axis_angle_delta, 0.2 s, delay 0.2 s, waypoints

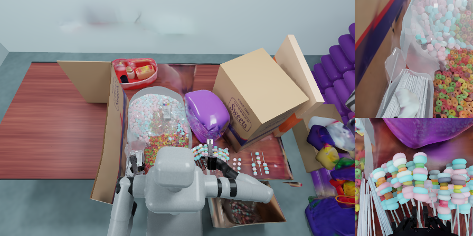R 291 -233 79, 43 -2 -90, -4 -100 0, 11. L 211 276 107, 67 22 -71, 30 -95 0, 70. Camera -140 4 1467, 48 -1 -87, 1 -100 2

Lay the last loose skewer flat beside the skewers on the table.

right position: 0.0 0.1 -0.1; rotation: 0.98 0.16 -0.07 0.3; gripper: 0.0
left position: 0.0 0.0 0.0; gripper: 7.0
